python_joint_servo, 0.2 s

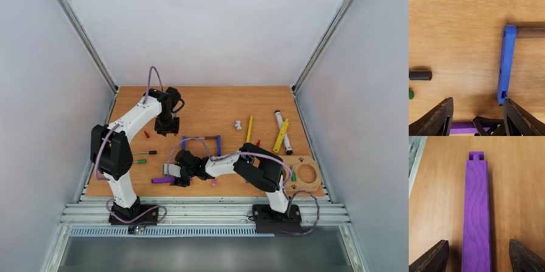R joints 65 118 61 7 -20 -22, 153 155 16, -5 70 -71, 100 7 0, 52. L joints -23 109 94 -75 0 -24, 330 162 135, 1 0 -100, 1 -100 0, 45. Camera -107 4 858, 51 0 -86, 0 -100 0
right.servo_j([1.136, 2.058, 1.069, 0.129, -0.349, -0.389])
right.gripper.move(0.052)
left.servo_j([-0.408, 1.896, 1.639, -1.305, -0.001, -0.420])
left.gripper.move(0.045)

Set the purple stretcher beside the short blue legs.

right.servo_j([1.137, 2.054, 1.063, 0.132, -0.348, -0.388])
right.gripper.move(0.010)
left.gripper.move(0.046)
